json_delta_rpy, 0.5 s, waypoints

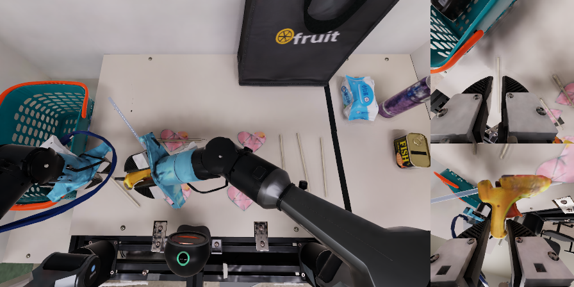R 192 160 136, -5 83 -56, -80 -37 -47, 32. L 211 294 41, 6 7 -100, 76 -65 0, 17. Camera 143 -25 585, 28 1 -96, 1 -100 -1

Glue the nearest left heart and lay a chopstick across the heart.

{"right": {"position": {"x": -0.2, "y": 0.0, "z": -19.6}, "rotation": {"roll": 0.2, "pitch": 0.0, "yaw": 0.0}, "grip": 0.00}, "left": {"position": {"x": 10.8, "y": 15.6, "z": -25.8}, "rotation": {"roll": -3.8, "pitch": 3.4, "yaw": -0.2}, "grip": 0.19}}
